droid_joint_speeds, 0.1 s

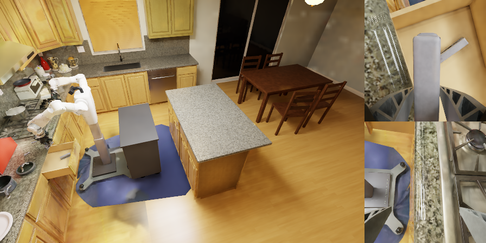R joints 41 -11 -35 -99 39 12 73, 410 -245 142, 18 53 -83, 98 -2 20, 85. L joints 117 46 -86 -96 -40 -16 -54, 377 377 44, 1 -10 -100, -96 27 -4, 27. Camera -608 2021 1444, -22 -74 -64, -96 28 0

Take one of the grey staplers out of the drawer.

[-0.15, -0.06, -0.05, -0.17, 0.33, 0.17, -0.31, 0.00, 0.54, 0.22, -0.42, 0.47, -0.47, 0.14, -0.18, 1.00]
